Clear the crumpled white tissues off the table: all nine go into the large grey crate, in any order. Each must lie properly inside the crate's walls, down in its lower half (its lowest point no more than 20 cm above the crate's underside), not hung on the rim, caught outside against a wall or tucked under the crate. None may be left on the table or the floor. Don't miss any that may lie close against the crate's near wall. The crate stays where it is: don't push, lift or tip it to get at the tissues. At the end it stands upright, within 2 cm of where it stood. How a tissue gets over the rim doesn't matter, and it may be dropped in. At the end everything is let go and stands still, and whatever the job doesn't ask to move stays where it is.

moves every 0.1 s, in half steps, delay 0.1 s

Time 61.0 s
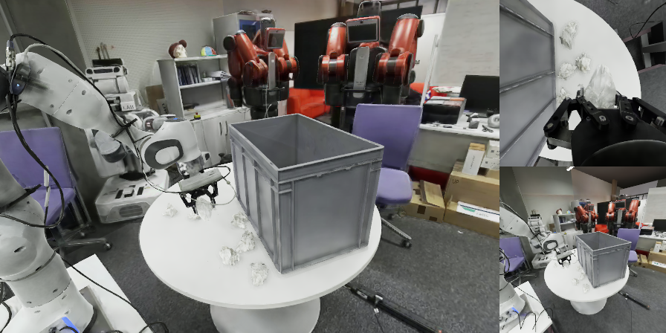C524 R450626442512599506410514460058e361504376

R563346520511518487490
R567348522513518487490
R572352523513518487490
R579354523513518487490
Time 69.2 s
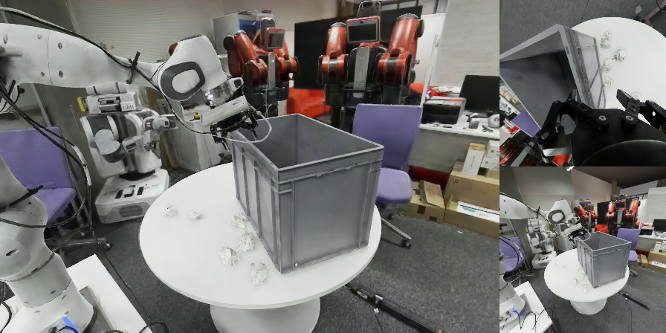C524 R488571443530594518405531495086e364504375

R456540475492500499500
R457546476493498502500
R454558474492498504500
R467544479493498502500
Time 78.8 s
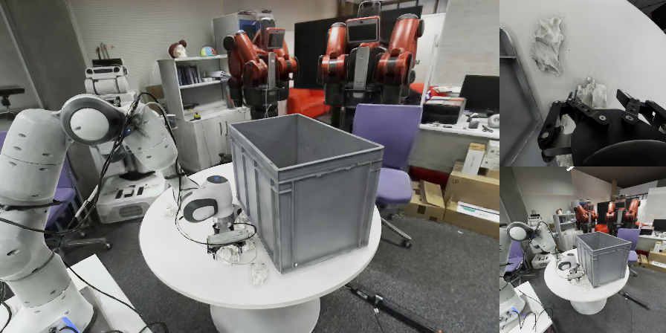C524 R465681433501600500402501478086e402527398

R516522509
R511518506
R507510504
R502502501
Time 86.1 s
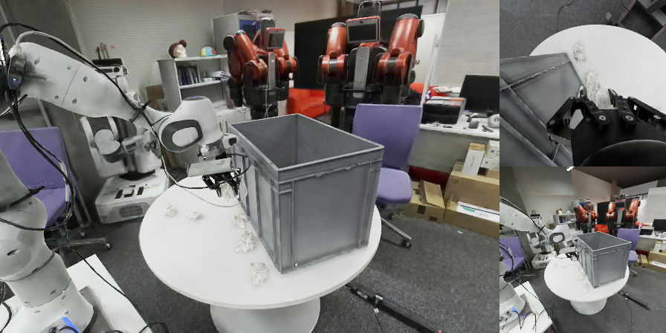C524 R474609437518598508403517516046e365505376

R510344503517530487490
R529350509516530488490
R544356512516530488490
R567368520516528488490
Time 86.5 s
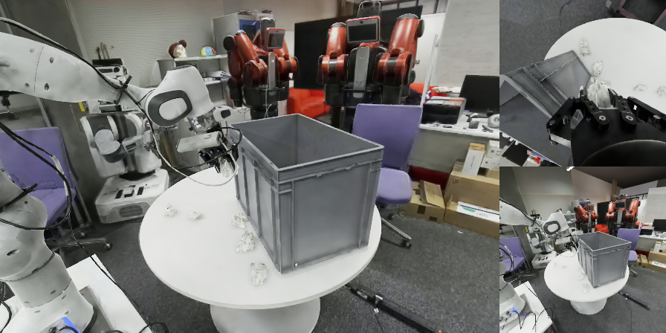C524 R476587438527595512408522533046e358503371

R582380525518528491490
R590406527515524492490
R595432533514520496490
R598452536512516495490
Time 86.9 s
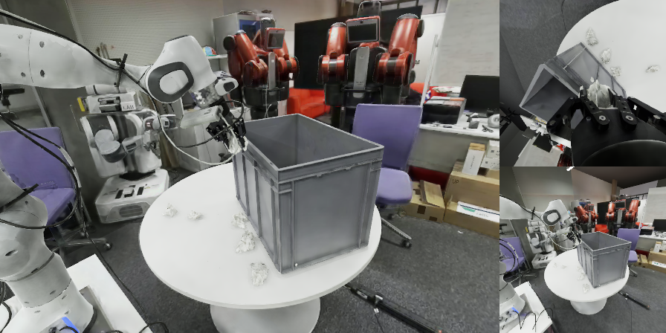C524 R487568440535592516416524548046e359503372

R574472532509510499490
R574478532509510499490
R577476533511510499490
R587470537511512497490
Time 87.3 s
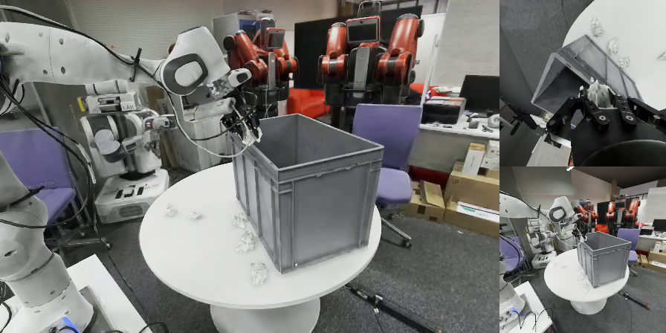C524 R498564443538591516420524555046e367505376

R570476531511508499490
R575482535511506499490
R580486538511506499490
R588486541513508500490
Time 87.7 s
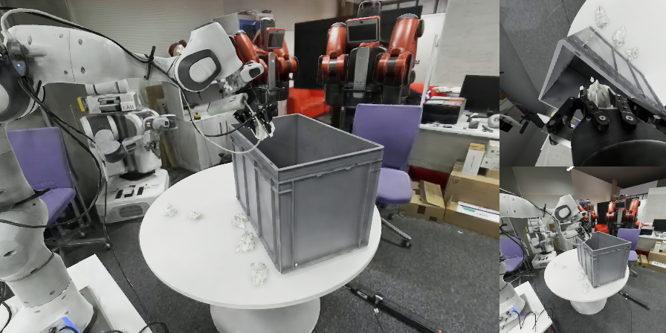C524 R509561445541590517424524560046e375507380

R570488537510506501490
R567492539510504501490
R560492536510502501490
R556492535510500501490
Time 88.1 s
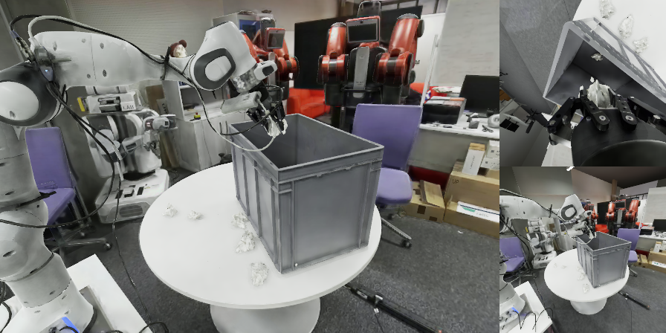C524 R519560448543589517426524563046e384511385

R550492533510500501490
R537492529508498502490
R531492527508498502490
R526492525508498502490
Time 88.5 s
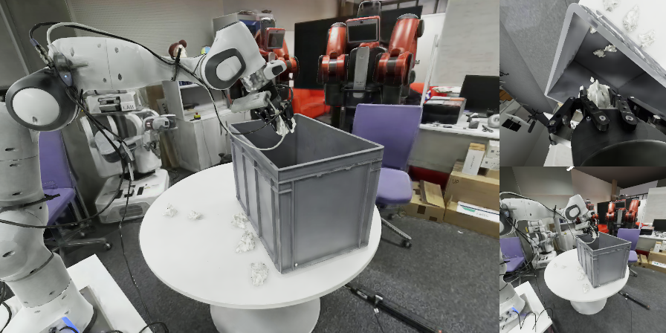C524 R526561450544588517427524564046e390515388

R524492524508498502490
R522494524508498502490
R522494524508496502490
R522494524508496502490
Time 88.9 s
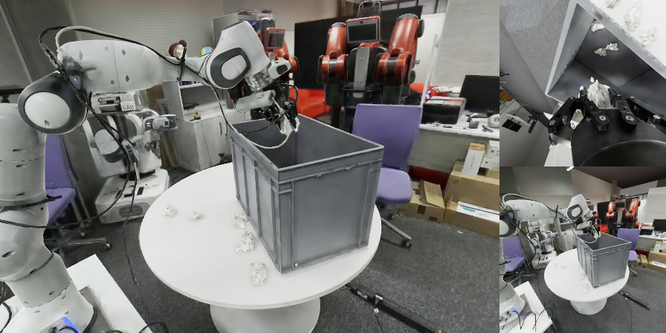C524 R529560451544589516428524565046e393517389

R518494523508496502490
R514494521508496501490
R508494520508496501490
R503494518508496502490
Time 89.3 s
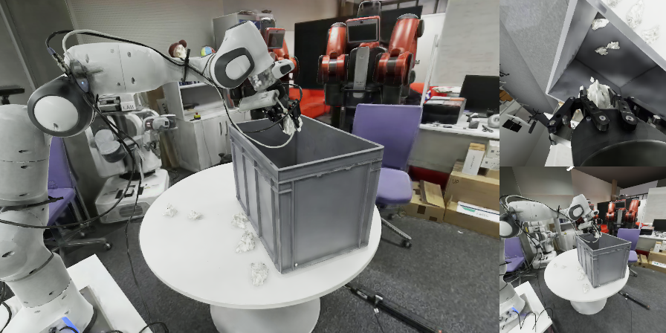C524 R531561452544589516428524565046e396519390

R501492517508496502490
R501492517508496502490
R502494513506496502490
R501498509
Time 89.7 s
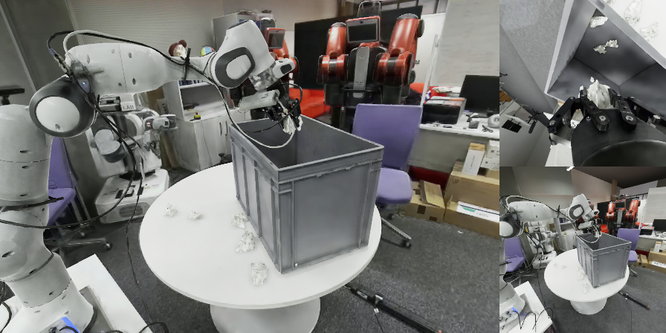C524 R532560454543588519428521566046e396519390

R503500505
hold
hold
hold
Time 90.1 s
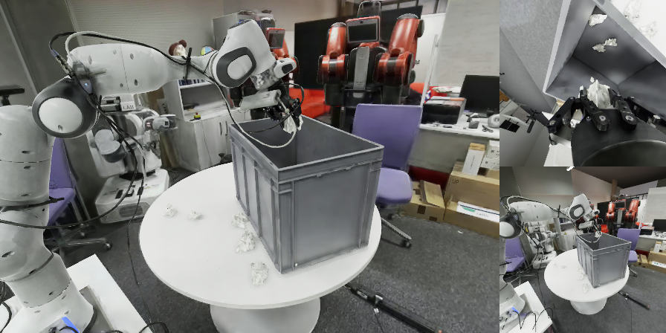C524 R532560455542588520427520565046e397520391

hold
hold
R496500499500500500540
R494500498500500500540
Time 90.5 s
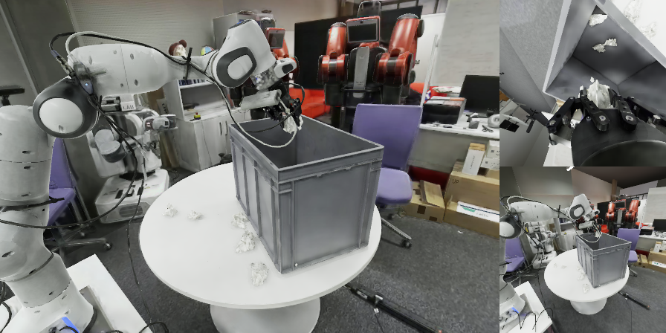C524 R532560455542588520426521565046e397520391

R490500499500500500540
R487500500500500500532
R468502502500500500518
R449502502
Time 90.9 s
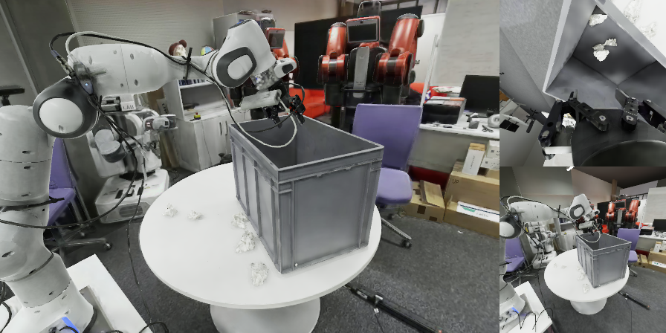C524 R532560455542588520426521565084e397520391

R418506505
R395508506502504501500
R387508504502506501500
R379514503501510503500
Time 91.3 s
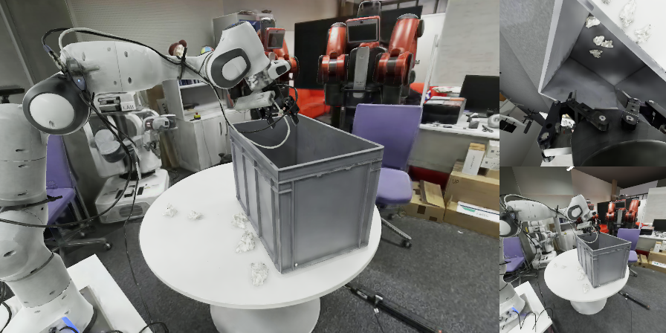C524 R525561457541589521425519564086e392517390

R377520502501514504500
R377526502501514504500
R404522496499512502500
R408528498497512501500
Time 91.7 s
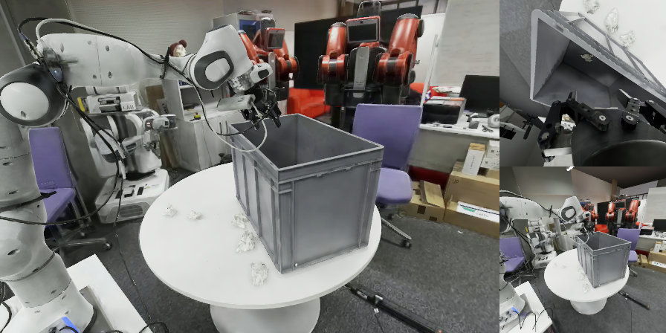C524 R511563460537590521427515566086e383511387

R408532500497516501500
R399536505499518502500
R417528505500514500500
R415530504500514500500
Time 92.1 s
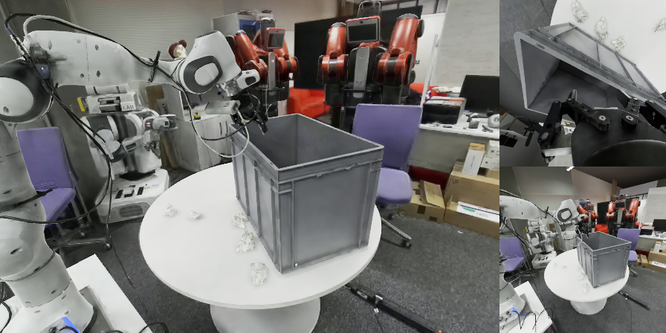C524 R500567462535592519430512570086e377509384

R413534503499516502500
R405542507499518502500
R423532504498514499500
R422536506498514499500
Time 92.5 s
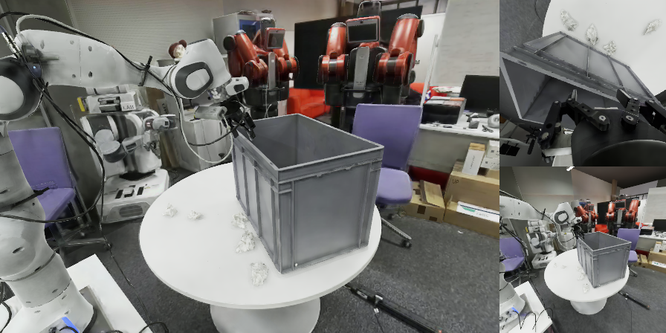C524 R490572465531593518433508574086e373507383

R420540506499516502500
R413548510499518502500
R429536504498516499500
R429538506498516499500
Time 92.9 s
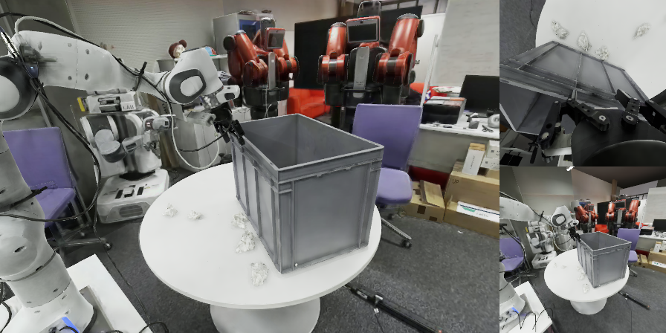C524 R481578469528595516437505578086e370506383

R428542508500518500500
R420550512499520502500
R435540506498516499500
R434542508498516499500
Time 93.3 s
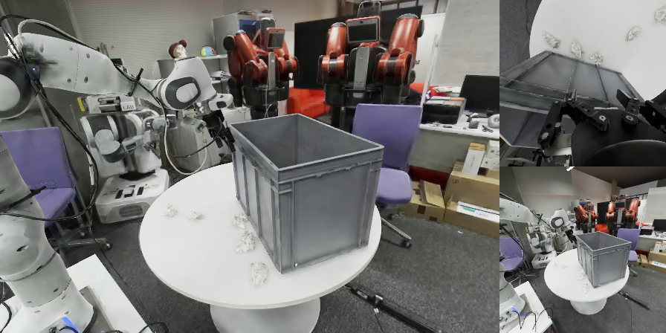C524 R472585473524596515443502582086e368506383

R434546510498518499500
R428554515497520501500
R443542509498516499500
R445548514498516499500
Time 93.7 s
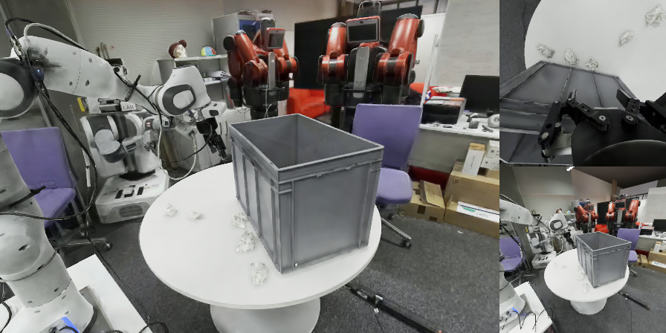C524 R463592476521597512449500586086e368506384

R446554516498518499500
R440566523497520501500
R454554519498516499500
R455560523498516499500
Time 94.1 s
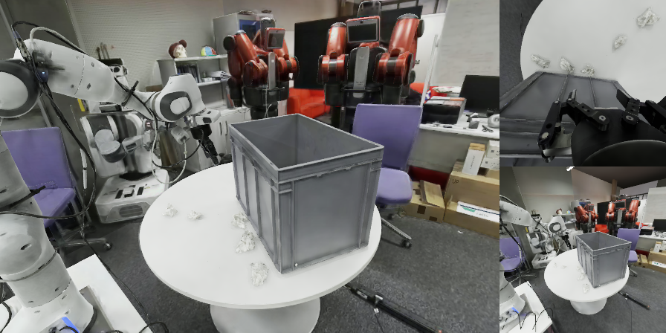C524 R455599480517598510455498589086e367506385

R456564526498516499500
R448572530497518501500
R459558523498514499500
R458560524498516499500
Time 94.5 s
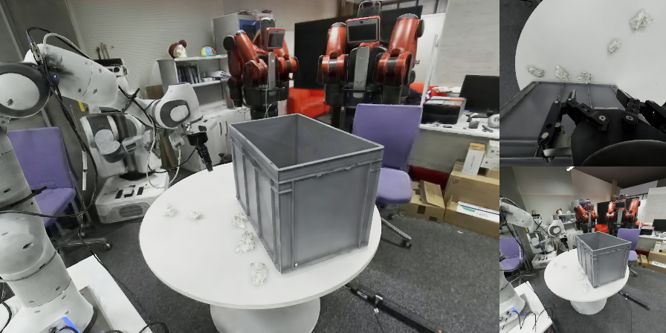C524 R448607484514599509462497592086e369507388

R457562524498518499500
R448572530497520501500
R459558523496514499500
R457562524496514499500
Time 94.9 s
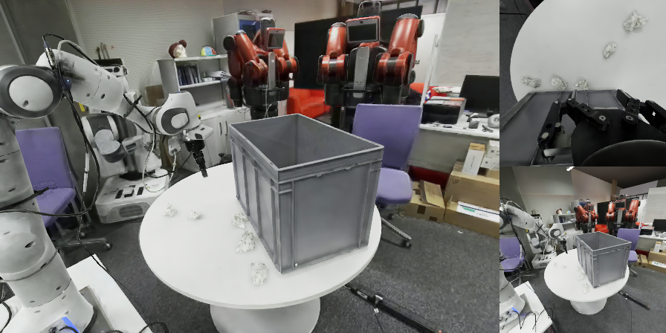C524 R442615488510599507469497595086e371509392

R456564526498514499500
R450572530498518499500
R461556523499514497500
R460562525496512499500
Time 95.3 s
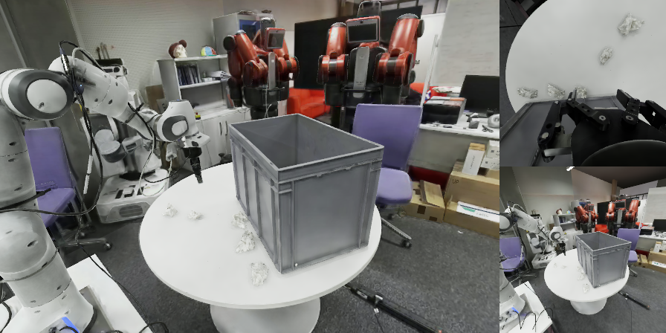C524 R436624493507600505475497597086e374511396

R458564526496514499500
R452572531498516499500
R464556528499512497500
R463560530499512497500
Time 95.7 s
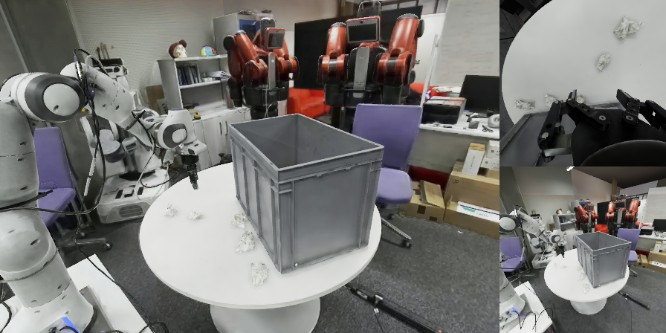C524 R429633496504600503482498598086e376513400

R463564530498512499500
R457572535498514499500
R467558529499510497500
R467564531499510497500
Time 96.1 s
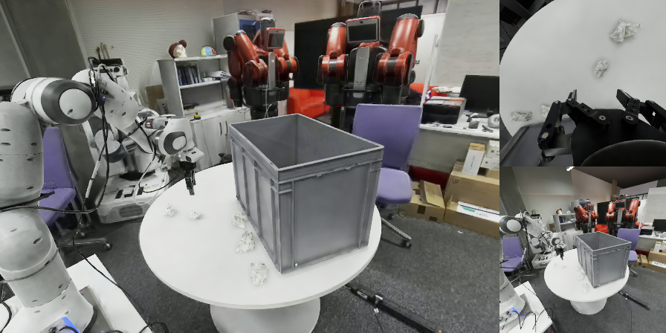C524 R423642500501600502487499599086e378517406

R465568531499510497500
R463572530499510497500
R469562526499508497500
R476558522499506496500
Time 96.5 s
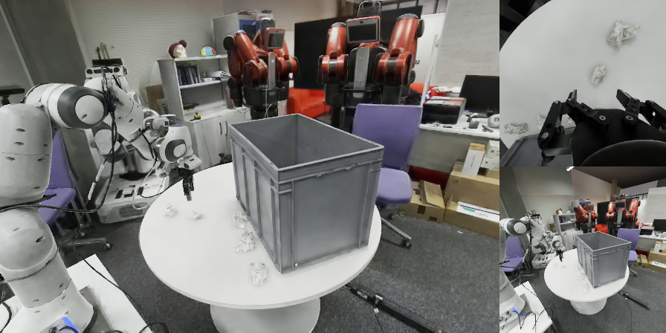C524 R418652503499600500491500600086e380521411

R484550516500504494500
R489546513500504494500
R490540511500504494500
R491534510500504494500
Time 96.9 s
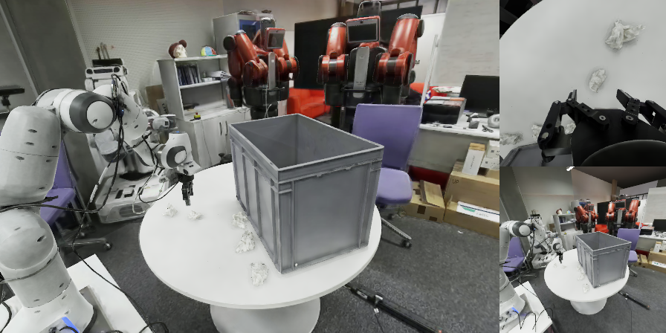C524 R416659506497600500493500600086e382525415

R493528508501504492500
R494526506501502492500
R494524504501502492500
R494522504500502494500
